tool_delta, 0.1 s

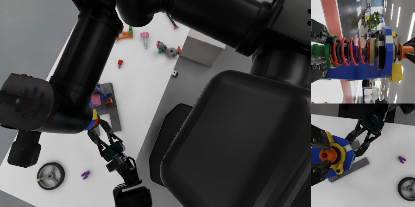R -251 606 67, 0 100 0, -97 0 24, 23. L -246 768 62, -60 2 80, 80 0 60, 26. Camera 958, 0 98 18, 100 0 0

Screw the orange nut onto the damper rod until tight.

R499500500500500500524 L500500500500500500474
